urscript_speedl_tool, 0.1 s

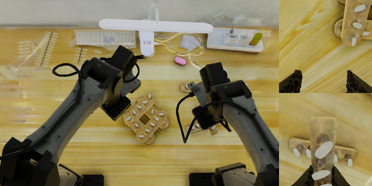R 206 896 194, 0 100 -1, 90 0 45, 21. L -81 845 220, -1 100 -2, 73 -1 -68, 53. Camera 967, 0 96 30, 100 0 0

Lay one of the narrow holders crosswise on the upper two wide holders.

speedl(in_tool([0.034, -0.074, -0.013, -0.01, 0.03, -0.17]), a=5) # right
rq_move(227) # right
speedl(in_tool([-0.044, -0.035, 0.004, 0.00, -0.01, -0.04]), a=5) # left
rq_move(108) # left
